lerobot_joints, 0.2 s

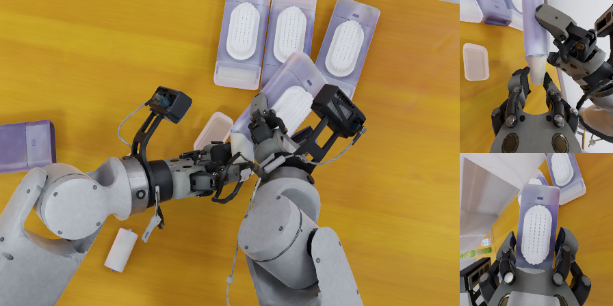R joints -75 -93 57 -103 -52 55 27, 488 -5 139, 79 17 -58, -29 -74 -60, 82. L joints 85 -76 -76 -106 24 0 -52, 405 36 132, 45 -78 -43, -26 -57 78, 26. Camera 215 5 996, 23 5 -97, 22 -98 0
{"right_j1.pos": -75.0, "right_j2.pos": -92.6, "right_j3.pos": 56.9, "right_j4.pos": -102.7, "right_j5.pos": -51.6, "right_j6.pos": 54.8, "right_j7.pos": 26.6, "right_grip.pos": 68, "left_j1.pos": 85.2, "left_j2.pos": -75.7, "left_j3.pos": -75.8, "left_j4.pos": -105.5, "left_j5.pos": 24.3, "left_j6.pos": -0.1, "left_j7.pos": -52.4, "left_grip.pos": 21}

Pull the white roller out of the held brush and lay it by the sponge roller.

{"right_j1.pos": -74.9, "right_j2.pos": -92.6, "right_j3.pos": 57.1, "right_j4.pos": -102.5, "right_j5.pos": -51.8, "right_j6.pos": 54.9, "right_j7.pos": 26.2, "right_grip.pos": 37, "left_j1.pos": 84.3, "left_j2.pos": -74.9, "left_j3.pos": -75.6, "left_j4.pos": -105.1, "left_j5.pos": 23.3, "left_j6.pos": 0.4, "left_j7.pos": -54.8, "left_grip.pos": 0}
